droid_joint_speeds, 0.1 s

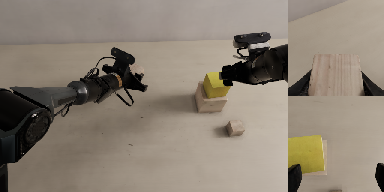R joints 8 89 -66 -12 41 9, 394 -288 187, 51 -8 -86, 3 -99 11, 95. L joints -31 125 -74 22 -13 -18, 495 28 81, 71 -43 -56, -54 -84 -3, 49. Camera -8 0 684, 56 -1 -83, -1 -100 0

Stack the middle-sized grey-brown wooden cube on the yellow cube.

[-0.36, -0.53, 1.40, -0.98, -1.49, 0.68, 0.04, -0.48, -0.16, -0.28, -0.06, 0.44, -0.07, 0.93]
